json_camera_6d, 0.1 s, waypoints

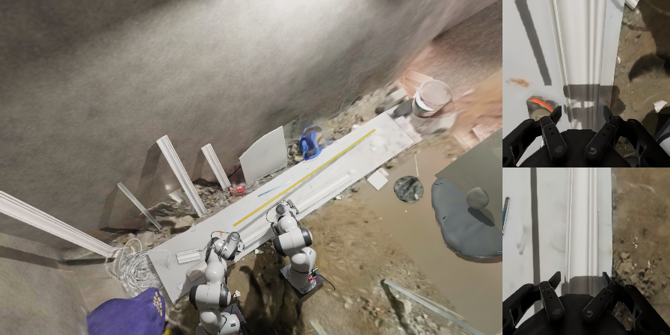R 273 368 2363, 22 26 94, 54 77 -34, 88. L -184 629 2243, -23 54 81, 52 77 -37, 88. Camera 2371, -3 -39 -92
{"right": {"position": [0.273, 0.368, 2.363], "rotation": [0.816, -0.578, -0.027, 0.536, 0.773, -0.338], "gripper": 0.088}, "left": {"position": [-0.184, 0.629, 2.243], "rotation": [0.820, -0.342, 0.458, 0.525, 0.768, -0.367], "gripper": 0.088}}

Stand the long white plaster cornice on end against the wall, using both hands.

{"right": {"position": [0.278, 0.368, 2.383], "rotation": [0.808, -0.588, -0.037, 0.544, 0.769, -0.335], "gripper": 0.088}, "left": {"position": [-0.190, 0.639, 2.266], "rotation": [0.819, -0.362, 0.446, 0.534, 0.767, -0.357], "gripper": 0.088}}
